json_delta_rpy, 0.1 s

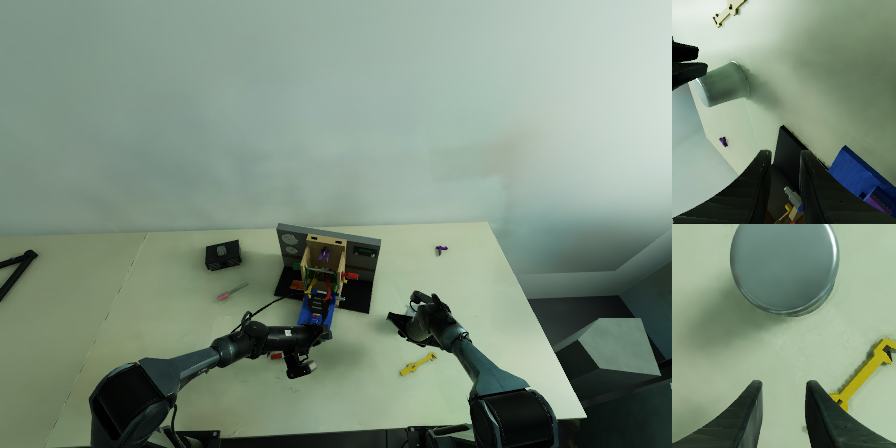R 256 -271 89, 17 3 -98, -50 -86 -11, 26. L 247 -28 123, 25 -73 -64, 4 67 -74, 19. Camera -54 -41 936, 66 -3 -75, -3 -100 1

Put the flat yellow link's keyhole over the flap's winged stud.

{"right": {"position": {"x": -5.5, "y": -5.8, "z": -3.8}, "rotation": {"roll": 0.3, "pitch": 1.2, "yaw": -4.0}}, "left": {"grip": 0.19}}
